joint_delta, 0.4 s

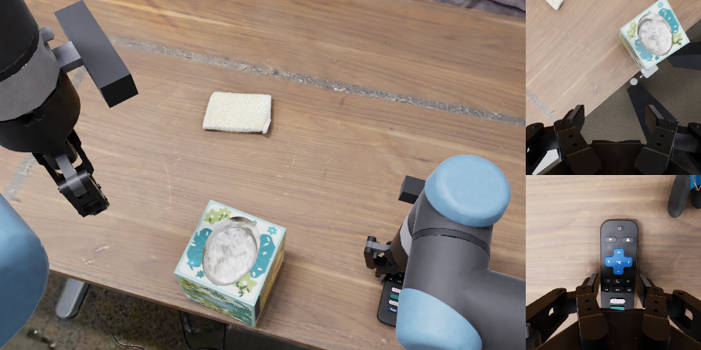R joints -183 -80 132 -143 -90 1, 419 -137 25, -1 0 -100, -6 -100 0, 44. L joints -205 -116 116 -91 -90 18, 339 243 308, 2 -1 -100, -67 -74 -1, 68. Camera 150 -2 759, 46 13 -88, 26 -97 0

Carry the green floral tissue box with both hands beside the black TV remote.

R486433503540529401521 L540506583364430656497
